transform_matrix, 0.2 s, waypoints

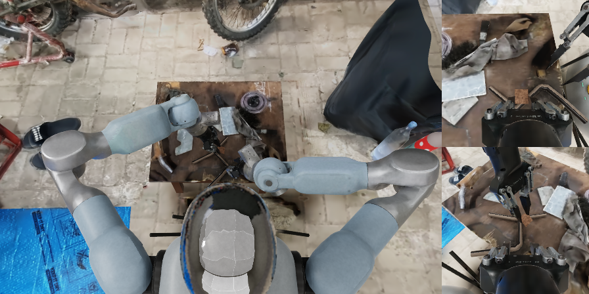R 403 -8 79, 43 38 -82, 64 -76 -1, 40. L 473 36 58, -1 -35 -94, -100 3 0, 27. Camera -37 1 1180, 42 2 -91, 1 -100 -2
right matrix: 0.631 0.645 0.431 0.403 0.525 -0.764 0.375 -0.008 0.572 -0.011 -0.820 0.079; gripper: 0.040
left matrix: -0.027 -1.000 -0.011 0.473 -0.937 0.029 -0.348 0.036 0.348 0.001 -0.938 0.058; gripper: 0.027

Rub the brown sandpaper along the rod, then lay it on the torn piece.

right matrix: 0.630 0.645 0.432 0.419 0.531 -0.764 0.366 0.003 0.567 -0.001 -0.824 0.051; gripper: 0.037
left matrix: 0.162 -0.985 0.061 0.468 -0.923 -0.173 -0.343 0.077 0.348 -0.001 -0.937 0.051; gripper: 0.016
